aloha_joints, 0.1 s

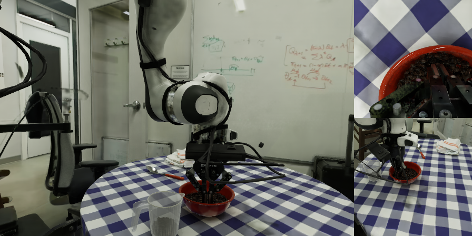R joints -8 25 -1 -135 0 159 -41, 497 -77 45, -1 0 -100, -55 84 1, 5. Camera 19 -364 323, 76 64 -9, 64 -76 2
[-0.142, 0.429, -0.016, -2.356, -0.006, 2.780, -0.715, 0.06]

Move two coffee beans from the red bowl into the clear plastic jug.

[-0.132, 0.165, -0.011, -2.480, -0.007, 2.658, -0.708, 0.00]
